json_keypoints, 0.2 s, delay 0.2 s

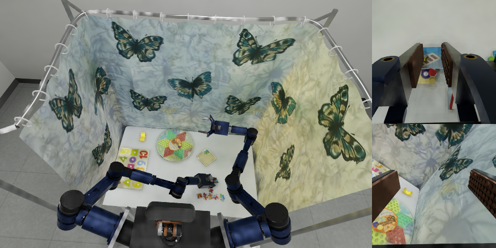R 586 -105 325, 11 99 -1, 75 -7 66, 75. L 337 -237 37, 28 -66 -69, -92 -39 0, 21. Camera -146 -44 1390, 57 2 -82, 6 -100 2
{"right": {"points": [572.6, -224.0, 326.9, 550.6, -101.2, 293.9, 621.4, -108.3, 356.3]}, "left": {"points": [302.7, -157.0, 119.8, 317.5, -244.8, 36.7, 355.7, -228.7, 36.8]}}

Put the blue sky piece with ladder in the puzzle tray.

{"right": {"points": [571.3, -221.6, 325.5, 548.5, -98.9, 292.5, 620.1, -105.8, 355.0]}, "left": {"points": [327.8, -154.8, 120.9, 348.8, -240.7, 37.6, 383.2, -224.1, 37.8]}}
